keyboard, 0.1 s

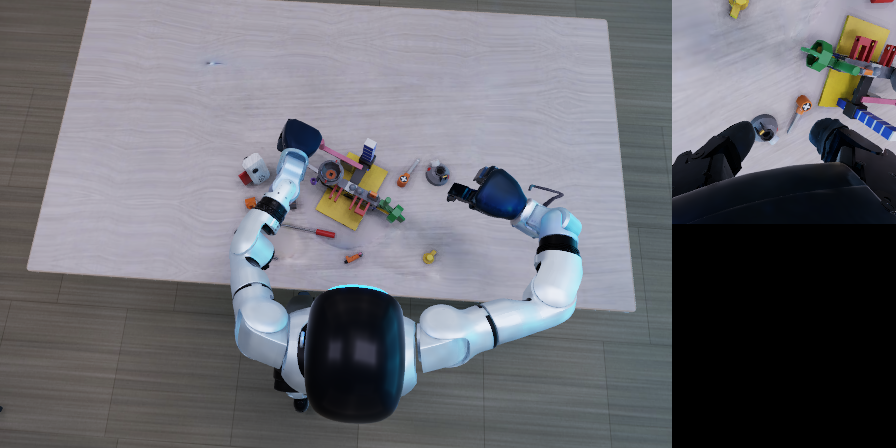R 263 806 241, -33 92 20, -90 -37 24, 43, tips -19 63 129, -18 115 127, -51 51 53. L -88 911 389, -27 96 11, 51 4 86, 13, tips 1 72 125, 2 91 129, 43 43 56. Camera 996, 0 97 23, 100 0 0

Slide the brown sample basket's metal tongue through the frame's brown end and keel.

R> z7 L> d2 s1 x13
